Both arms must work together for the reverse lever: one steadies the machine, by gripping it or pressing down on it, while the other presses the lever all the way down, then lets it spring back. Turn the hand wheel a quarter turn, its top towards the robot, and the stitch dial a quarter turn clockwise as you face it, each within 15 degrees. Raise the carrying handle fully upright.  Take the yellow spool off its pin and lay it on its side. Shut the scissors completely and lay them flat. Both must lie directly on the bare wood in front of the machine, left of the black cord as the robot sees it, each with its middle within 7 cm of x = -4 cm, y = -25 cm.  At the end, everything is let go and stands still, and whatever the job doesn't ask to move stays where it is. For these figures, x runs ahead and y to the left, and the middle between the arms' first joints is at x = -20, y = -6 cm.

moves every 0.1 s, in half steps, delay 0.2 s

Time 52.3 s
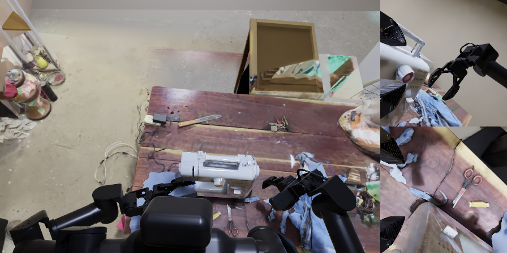C563 R581786314472596502447483583081e615720231 L506764315597496525517582446060e377738261

R502488520497516505500 L513514496511496495500
R498488521498516507500 L514514498513496494500
R497488524494518508500 L516516499514496492500
R495488526494518508500e510486520 L520518498514496492500
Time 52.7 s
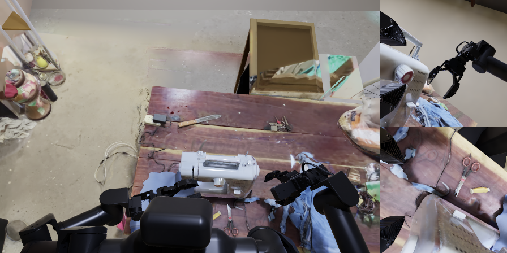C563 R581783319469595504458483589081e616718234 L509766315595489528523587456060e382743260

R496490522495514506500e509486516 L514514498511496495500
R497492520495514506500 L514514498513496494500
R494492523496518507500 L516516499515494494500
R493490525496518507500 L518518499515496494500
